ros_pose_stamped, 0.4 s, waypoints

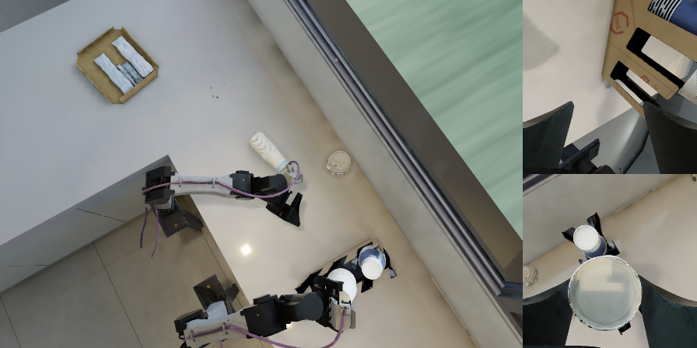R 358 -338 421, 82 -42 -39, -51 -85 -15, 69. L 379 -74 201, 49 -62 -61, 18 -61 77, 87. Camera 220 -142 1438, 12 20 -97, 86 -50 0
right_pose: {position: {x: 0.3580, y: -0.3382, z: 0.4209}, orientation: {x: 0.791, y: -0.263, z: 0.545, w: 0.086}}
right_gripper: {position: 0.0692}
left_pose: {position: {x: 0.3795, y: -0.0745, z: 0.2011}, orientation: {x: 0.878, y: 0.191, z: 0.191, w: 0.395}}
left_gripper: {position: 0.0870}

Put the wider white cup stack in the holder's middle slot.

right_pose: {position: {x: 0.4009, y: -0.3424, z: 0.2864}, orientation: {x: 0.781, y: -0.268, z: 0.558, w: 0.083}}
right_gripper: {position: 0.0289}
left_pose: {position: {x: 0.3795, y: -0.0745, z: 0.2012}, orientation: {x: 0.878, y: 0.191, z: 0.191, w: 0.395}}
